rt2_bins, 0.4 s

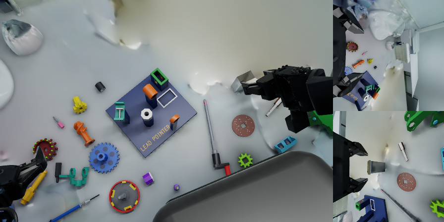R 342 -315 129, 49 6 -87, -12 99 0, 73. L 355 332 284, 79 -21 -58, -27 -96 -1, 107. Camera 164 42 907, 23 -9 -97, -36 -93 0

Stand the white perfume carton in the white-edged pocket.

0 131 128 125 128 128 128 80 128 128 128 128 128 128 0
